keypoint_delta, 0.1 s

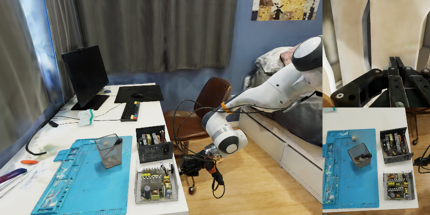R 62 628 658, -84 54 -7, -54 -84 -6, 1. Camera 535, -1 40 92, 100 2 0

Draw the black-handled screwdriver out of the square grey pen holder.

R545436496507508498510517498
